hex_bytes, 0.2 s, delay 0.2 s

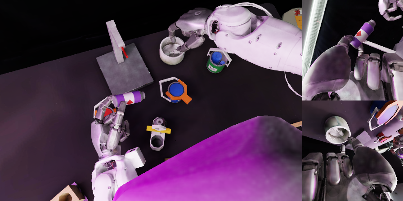R 84 700 441, -30 95 -8, 43 5 -90, 22, tips -41 -80 193, -37 -113 197, -24 -81 96, -2 -80 90, 17 -88 80. L -81 603 208, 47 -50 73, -42 60 68, 29, tips -43 77 187, -42 122 193, -24 86 93, -4 87 86, 15 92 76. Camera 795, 0 94 33, 100 0 0

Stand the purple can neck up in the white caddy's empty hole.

5DC93A75E8C67086BBBBE80080080080080080080080080080080080080080080075C82F77B7876B45D5D10800800800800800800800800800800800800800800800
